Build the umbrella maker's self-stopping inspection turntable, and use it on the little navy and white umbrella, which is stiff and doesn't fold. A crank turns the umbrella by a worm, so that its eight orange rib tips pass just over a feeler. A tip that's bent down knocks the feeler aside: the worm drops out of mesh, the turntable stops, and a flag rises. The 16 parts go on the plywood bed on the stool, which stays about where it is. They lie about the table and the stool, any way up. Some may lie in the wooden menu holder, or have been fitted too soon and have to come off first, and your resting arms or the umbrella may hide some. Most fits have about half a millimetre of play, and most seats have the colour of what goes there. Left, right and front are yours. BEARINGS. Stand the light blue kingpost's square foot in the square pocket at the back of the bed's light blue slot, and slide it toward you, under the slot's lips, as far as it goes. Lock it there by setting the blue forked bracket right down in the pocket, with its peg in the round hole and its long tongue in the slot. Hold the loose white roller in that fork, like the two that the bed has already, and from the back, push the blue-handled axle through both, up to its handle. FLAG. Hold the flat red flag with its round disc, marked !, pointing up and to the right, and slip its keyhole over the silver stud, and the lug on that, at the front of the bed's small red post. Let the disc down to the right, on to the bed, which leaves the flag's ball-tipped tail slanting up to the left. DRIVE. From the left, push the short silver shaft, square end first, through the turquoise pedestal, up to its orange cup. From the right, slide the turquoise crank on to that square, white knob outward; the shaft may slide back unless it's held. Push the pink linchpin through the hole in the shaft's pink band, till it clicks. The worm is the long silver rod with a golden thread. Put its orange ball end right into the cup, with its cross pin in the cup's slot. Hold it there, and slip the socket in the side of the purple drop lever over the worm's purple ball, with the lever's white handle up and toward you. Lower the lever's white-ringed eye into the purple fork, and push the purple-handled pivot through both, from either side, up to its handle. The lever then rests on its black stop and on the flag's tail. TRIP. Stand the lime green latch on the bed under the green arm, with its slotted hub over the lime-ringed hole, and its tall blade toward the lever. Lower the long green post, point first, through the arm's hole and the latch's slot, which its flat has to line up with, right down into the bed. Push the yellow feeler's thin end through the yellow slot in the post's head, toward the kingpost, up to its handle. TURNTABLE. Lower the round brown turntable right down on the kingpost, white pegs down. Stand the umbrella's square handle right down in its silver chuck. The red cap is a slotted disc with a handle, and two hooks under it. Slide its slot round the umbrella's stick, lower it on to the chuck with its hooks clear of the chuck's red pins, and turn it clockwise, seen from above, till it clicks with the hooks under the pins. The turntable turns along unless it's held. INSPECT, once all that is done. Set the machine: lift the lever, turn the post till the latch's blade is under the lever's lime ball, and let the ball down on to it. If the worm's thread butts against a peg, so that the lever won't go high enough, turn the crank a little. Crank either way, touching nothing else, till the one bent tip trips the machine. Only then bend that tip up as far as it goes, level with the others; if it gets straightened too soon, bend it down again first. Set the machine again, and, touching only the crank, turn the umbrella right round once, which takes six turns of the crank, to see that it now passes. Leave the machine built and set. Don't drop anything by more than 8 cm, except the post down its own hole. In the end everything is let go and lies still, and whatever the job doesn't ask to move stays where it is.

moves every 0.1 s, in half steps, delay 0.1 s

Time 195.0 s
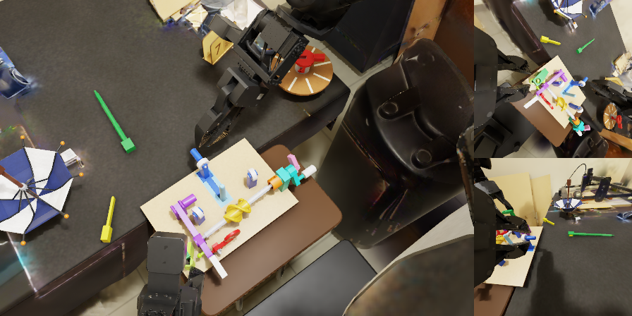C565 R479676335445570455556571542022e577580350 L472682274498584554599509490027e444584175

L485504480504552537500
L480506509505554532500
L478504521504554527500
L470504527503556525500
L469504534501558524500
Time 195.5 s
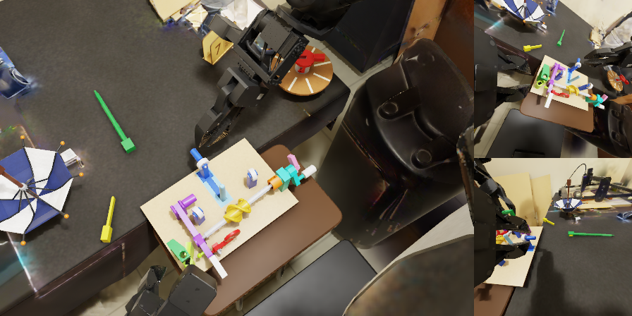C565 R479676335445570455556571542022e577580350 L467682274502581559576537447027e442574176

L469504539500558523516
L470504543498556522516
L467502550498558522513
L465500556498558522505
L460500563497558526500
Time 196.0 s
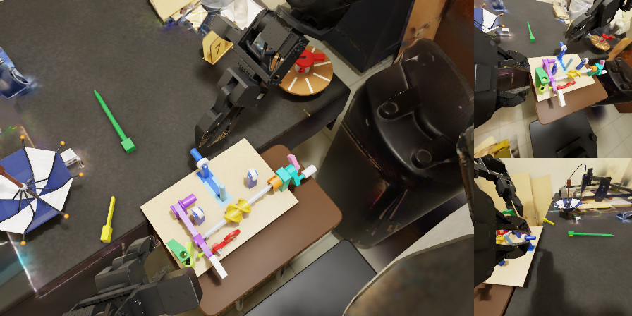C565 R479676335445570455556571542022e577580350 L462684283518584551527545415042e444585176

L461500567497558526500
L462500575497560529500
L460498581499560533500e498576607
L461498589500560538500e497558618
L460498594499558543500
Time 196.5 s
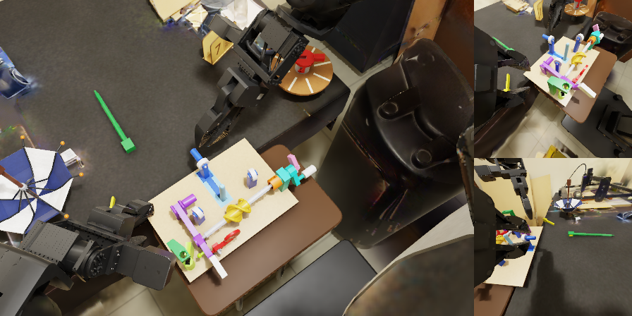C565 R479676335445570455556571542022e577580350 L453685298518592535465540415043e446606193

L463498603501552550500
L463498609503546554500
L469502614504536555500
L469504621507528555500
L482510609504516539500
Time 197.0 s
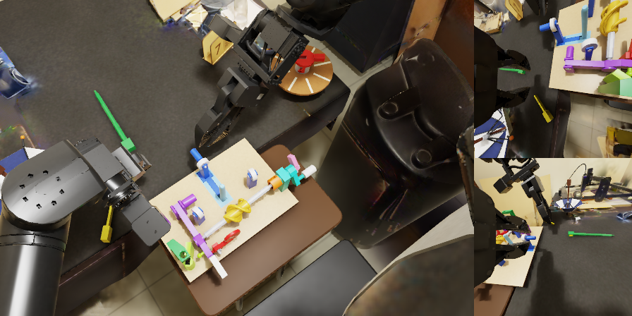C565 R479676335445570455556571542022e577580350 L441687324485593534422510439043e447612222

L490512592501508524500
L490518564501504511500
L490524541
L490516515
L498504506
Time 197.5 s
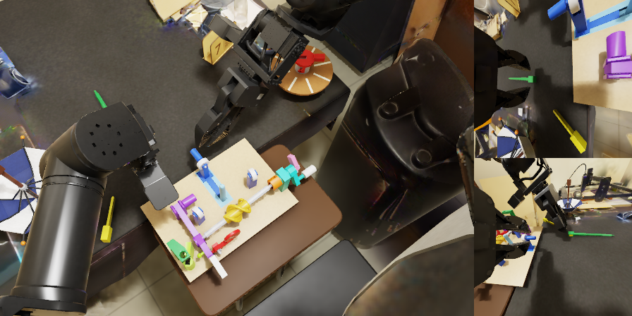C565 R479676335445570455556571542022e577580350 L438691341473589537417498444043e452612239

hold
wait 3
L492518509504498498500
L487536516507498495500
L486542511
L490540510
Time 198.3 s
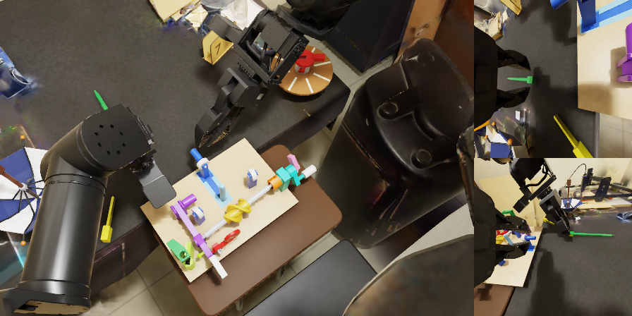C565 R479676335445570455556571542022e577580350 L436695344475588539418502443043e453612241

L495522509500500500460
L499508502497500500460
L497500500499500502467
L500500500500500500479
L501500498500500500479
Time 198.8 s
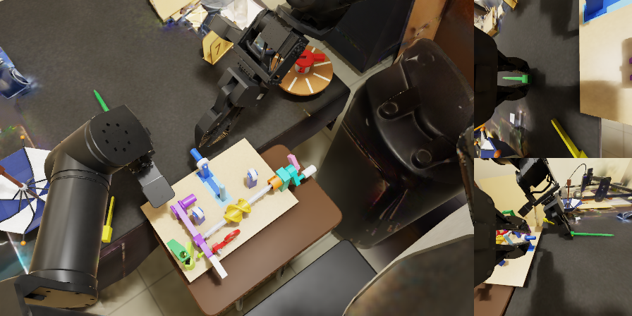C565 R479676335445570455556571542022e577580350 L435699345475589539418501443022e454612243

L501500498500500500479
L500482500
L498466499
L497454503
L497452503
L497468503
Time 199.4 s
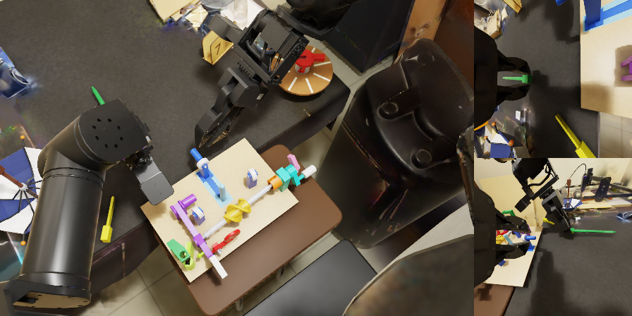C565 R479676335445570455556571542022e577580350 L435693345475589538418501443022e453611242

L497486503
hold
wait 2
L511478483504492485490
L521458465509484474490
L525436443511476460490
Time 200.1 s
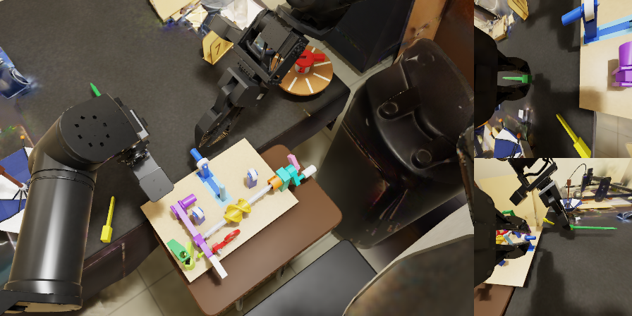C565 R479676335445570455556571542022e577580350 L437688343480590539420508440022e451611238

L537424429513470449490
L533416424510466446490
L535418422506466445490
L539414421501468442490
L538414418498468442490
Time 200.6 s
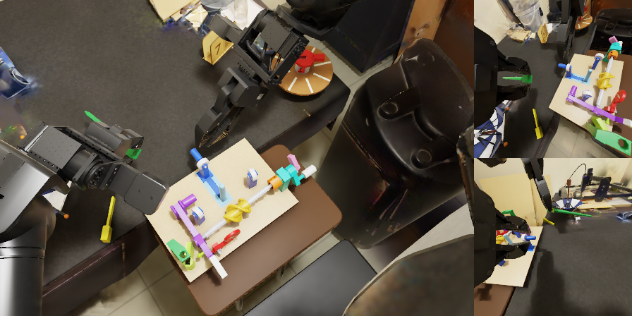C565 R479676335445570455556571542022e577580350 L449667326512589545453545424022e446612214

L538412418493466442490
L542414416487468440490
L542412416484470441490
L541412415481472441490
L542412416477476443490e508466427
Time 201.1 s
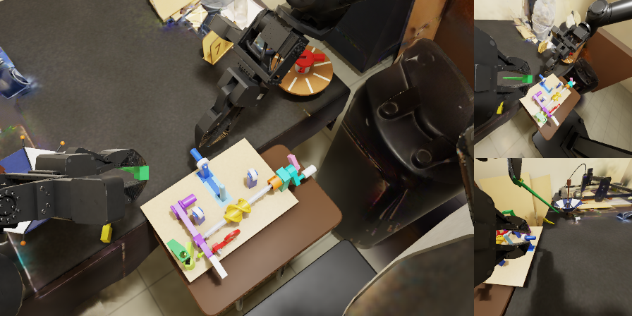C565 R479676335445570455556571542022e577580350 L461643305548576545506548413022e446606193

L541414417474478443490e510468434
L539416423472480446490
L536420424469482449490
L532440436473486457490
L528462443475490464490
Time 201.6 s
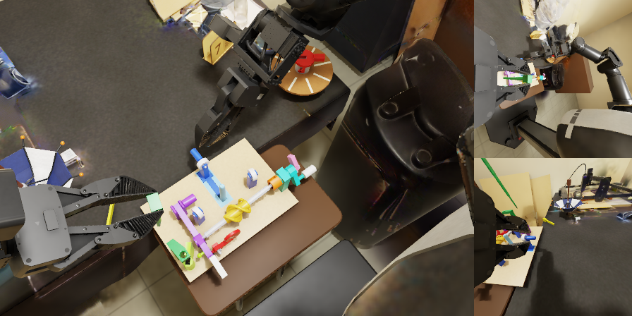C565 R479676335445570455556571542022e577580350 L472621285574555539539513409022e448598178

L515498469486496479490
L503524493497498495490
L500524500
L500510500
hold
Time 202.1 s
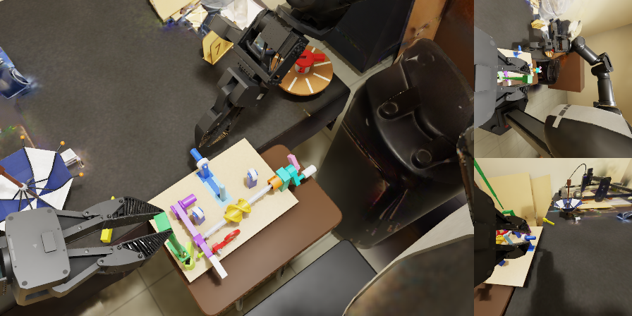C565 R479676335445570455556571542022e577580350 L475621280579549537542500409022e450599174

hold
L500506500
L500510500500498497490
L500516500
L499520502
L500520500
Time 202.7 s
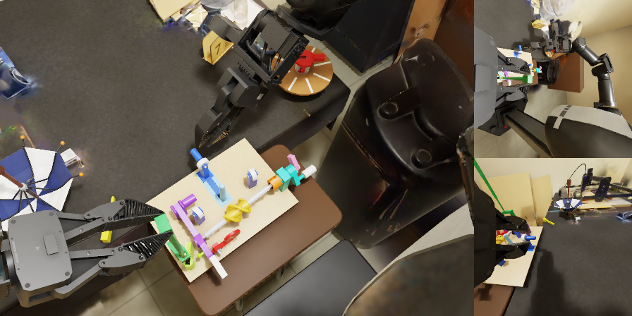C565 R479676335445570455556571542022e577580350 L475623280579548538543500410022e451600174

L500520500
L500520500
L500522500
L500514500e497494497
L500506500e497492497
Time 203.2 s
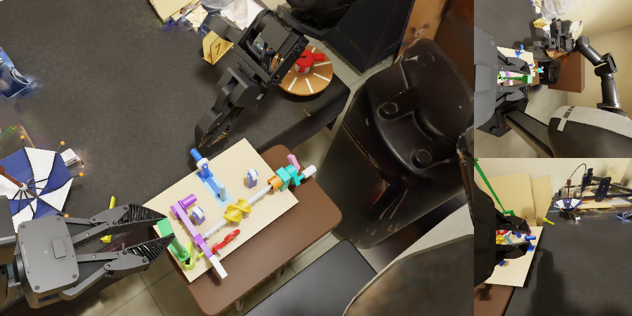C565 R479676335445570455556571542022e577580350 L475628280579548538543500410022e452601174

hold
hold
hold
L500510500
L500520500
L500524500
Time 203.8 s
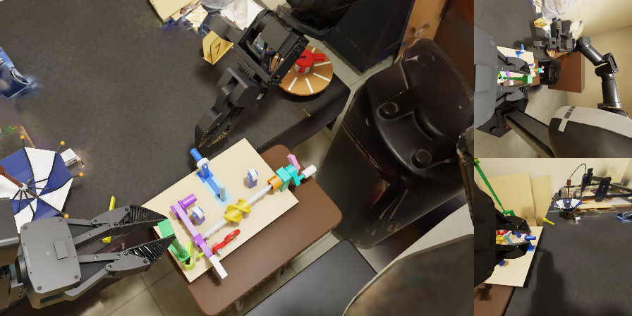C565 R479676335445570455556571542022e577580350 L475629280579548538543500410022e452601174

L500524500
L500524500
L502522501
L502518501
L500514500
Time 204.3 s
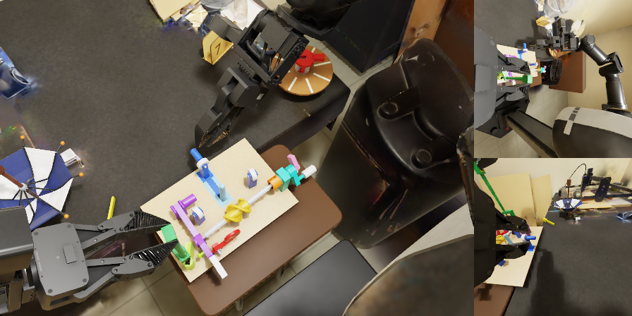C565 R479676335445570455556571542022e577580350 L475635280579548538543499410022e453602174

L500512500
L500512500
L500508500
hold
hold
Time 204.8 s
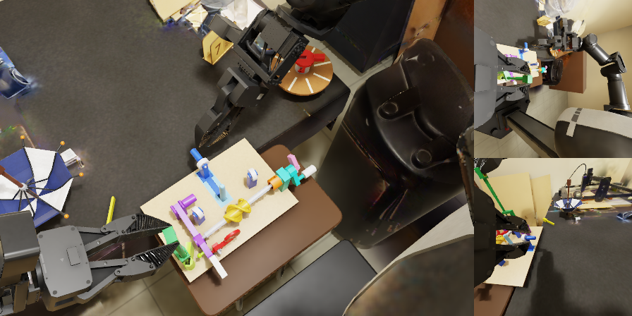C565 R479676335445570455556571542022e577580350 L475638280579548538543499410022e453603174

hold
L500506500
L500512500
L500514500
L500514500
L500514500
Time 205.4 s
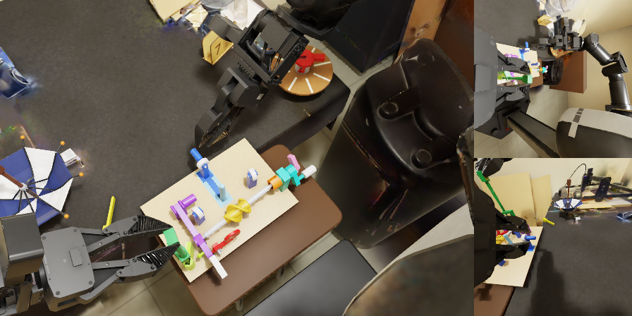C565 R479676335445570455556571542022e577580350 L475640280579548538543500410022e454604174

L502514501
L502514501
L500514500
L500508500
hold
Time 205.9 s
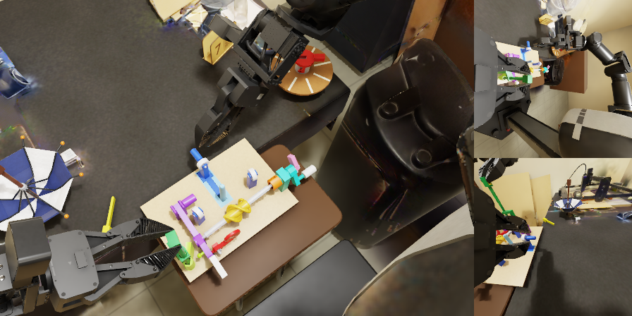C565 R479676335445570455556571542022e577580350 L475643280579548538543499410022e454606174

hold
hold
L500510500
L500520500
L500524500
L500524500
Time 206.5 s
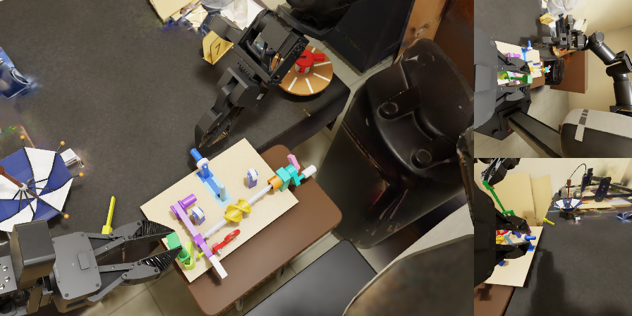C565 R479676335445570455556571542022e577580350 L475646280579548538543500410022e455607175

L500524500
L500524500
L500514500
hold
hold
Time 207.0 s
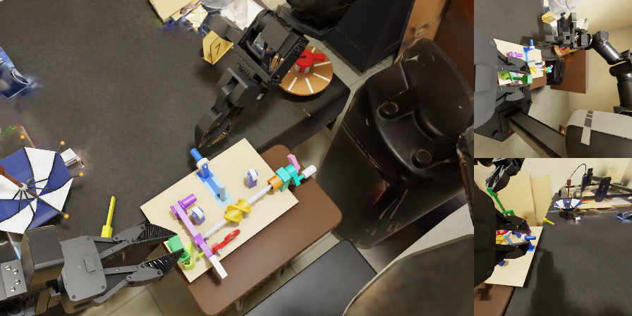C565 R479676335445570455556571542022e577580350 L475650280580547538543500410022e456609176

hold
L500502500499498502514
L500502500499498502510
L498500499500500500508
L499496502
hold
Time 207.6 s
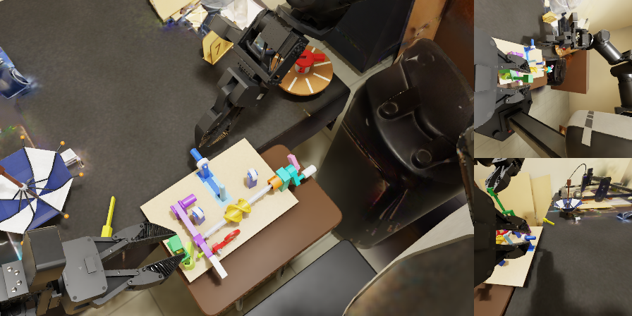C565 R479676335445570455556571542022e577580350 L475651279579548538543499410030e456608175

hold
hold
L481488492
L460478483500498500500
L430516487499474504500
L414558495501450506500
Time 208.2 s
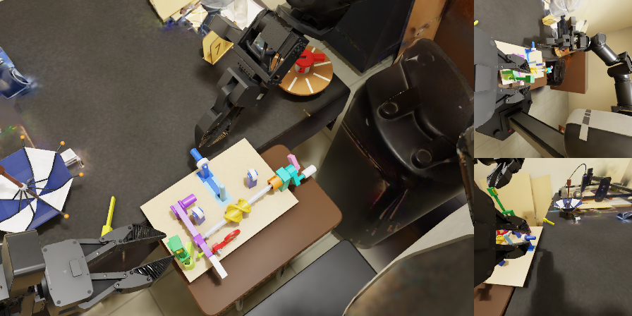C565 R479676335445570455556571542022e577580350 L469649278578548541547500412030e457608174

L414592498502436501500
L416602502504432498500
L421606503507432495506
L419606504509432495506
L424604505511434493500
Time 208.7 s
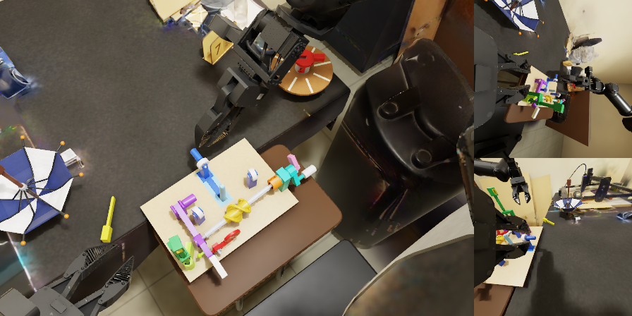C565 R479676335445570455556571542022e577580350 L447671280542545579587504451033e473616167

L429602505513438490500
L440586511515448491500e569566551
L449574515513458493500e555560560
L470546527509474495500
L487530536504488498500
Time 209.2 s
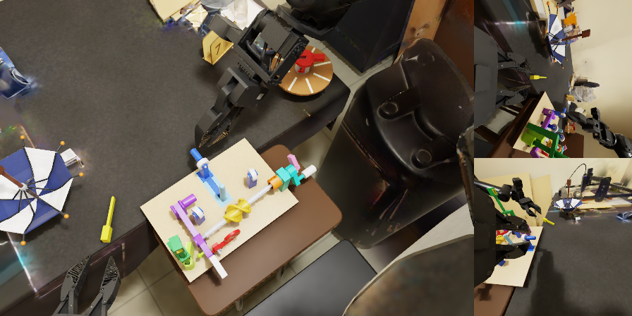C565 R479676335445570455556571542022e577580350 L431693283503534594600501496036e490631175

L495510525
L500502510
hold
hold
L501508521498502499500
L501512540
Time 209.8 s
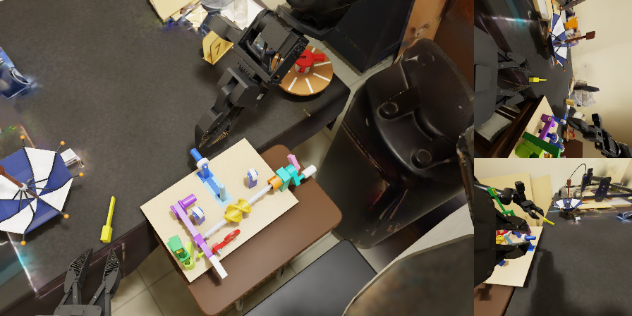C565 R479676335445570455556571542022e577580350 L430696287500533594600501499036e490634180

L501512547
L502514542
L501510524501500498464
L502504510501500498464
L502502501500500500474
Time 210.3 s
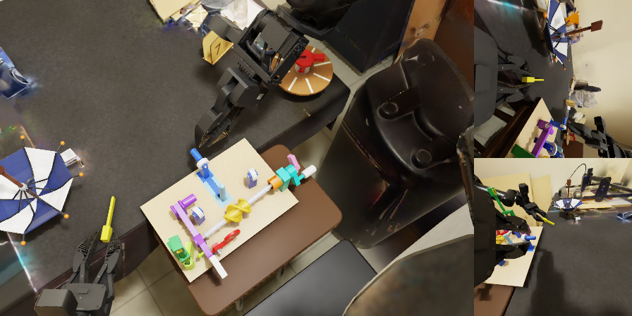C565 R479676335445570455556571542022e577580350 L430698296501533594600501499020e488636186

L502500501500500500487
L502500501500500500487
L500500500500500500487
L500484500
L500468500
L498454499
L497452497
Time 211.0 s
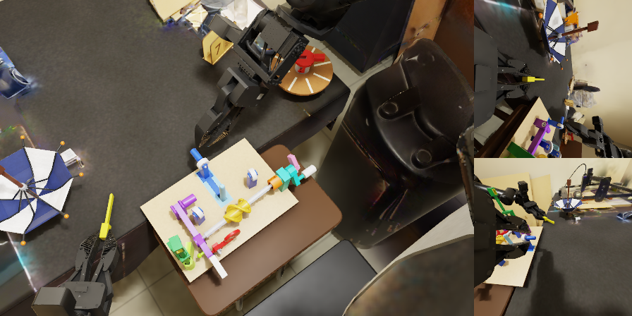C565 R479676335445570455556571542022e577580350 L430694296501533594600500499014e489635185

L498470499
L497490497
hold
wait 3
L509496482509484505490
L521492468518468512490
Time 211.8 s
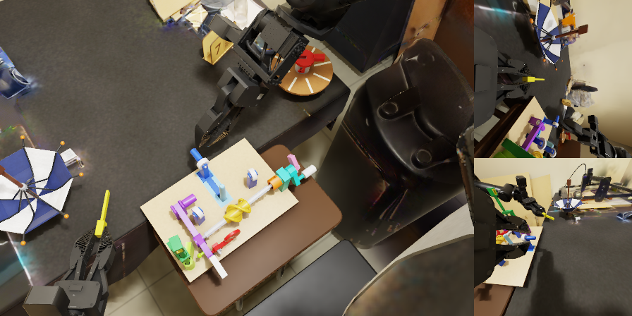C565 R479676335445570455556571542022e577580350 L429689296498532595600502501014e492634181

L562482445522460510490
L585460430524458509490
L597448422519464505490e625448431
L600444421514470501490e602430428
L606442426507480498490
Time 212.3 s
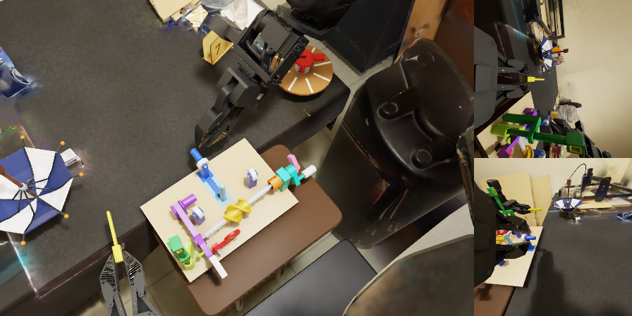C565 R479676335445570455556571542022e577580350 L445679280463512592593508536014e520628170

L609444429501486493490
L602436428496490492490e563386425
L601436430493494489490e539368421
L603438437489502486490
L598440440486504486490
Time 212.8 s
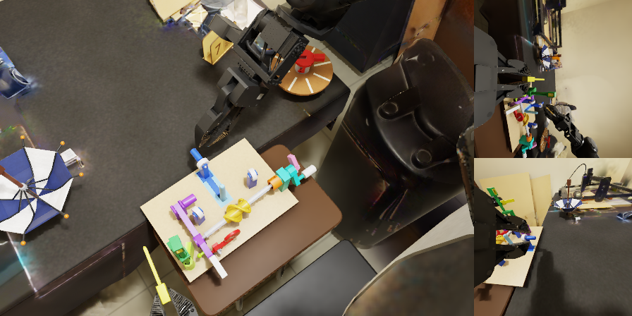C565 R479676335445570455556571542022e577580350 L470663262455516588589503545014e537602153

L576442456488504490490e495370452
L563446474489504491490e472388459
L536466506495506493490
L507488523
L494496521e470512489
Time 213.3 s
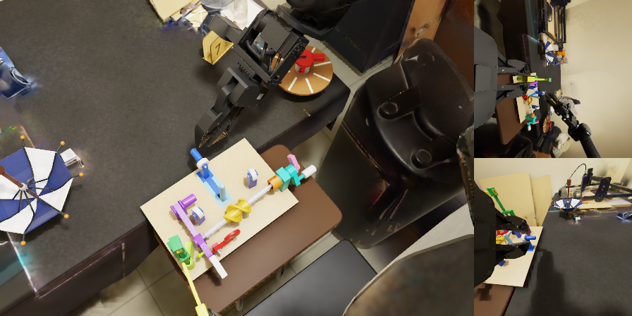C565 R479676335445570455556571542022e577580350 L484653256459527587591500542014e537577144

L495496509e470506489
L503498505
hold
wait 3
R514494483497494507500
R531486466495486516500
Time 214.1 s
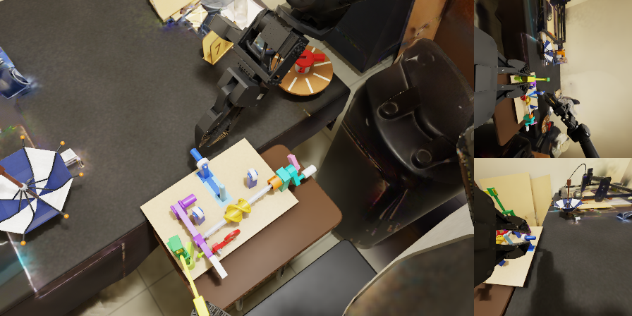C565 R479676334444570455555572543022e579580351 L484652258459527587591500542014e534579143

R552476442490474531500
R566470422487466541500
R580470411486462543500
R582466405485458547500
R582464405487456548500
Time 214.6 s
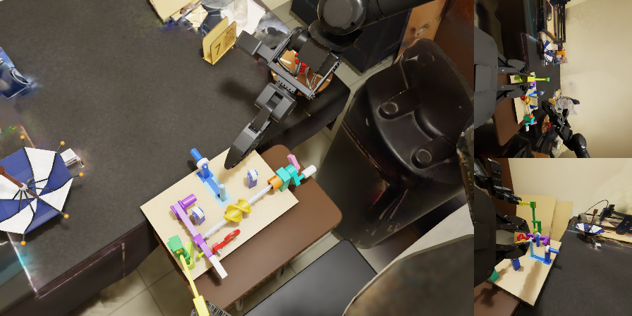C565 R494669317441545433516588546022e592582353 L484652258459527587591500542014e534579143

R584466403489454548500
R584468406493454543500
R583470410496456540500
R569474425498460532500
R560478435500466526500
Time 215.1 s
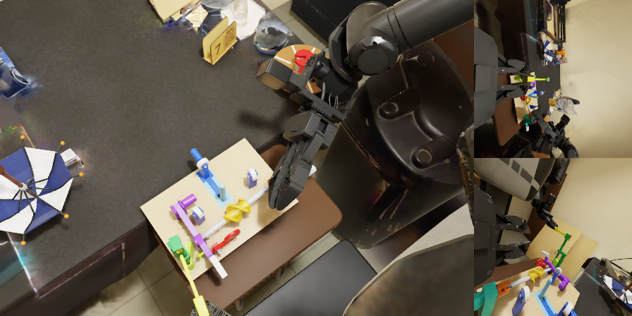C565 R515659295461520410462585535022e600586353 L484652258459527587591500542014e534579143

R543482450502474520500
R534488461500480513500
R518494481501488506500
R505498494
hold
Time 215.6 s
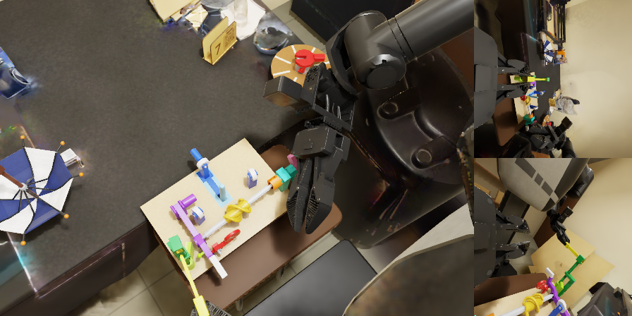C565 R523656286475516405446579528022e601586353 L484652258459527587591500542014e534579143

hold
hold
L499500502499500502490
L498498506496500502490
L497498507e463502488
L495498506e453504485
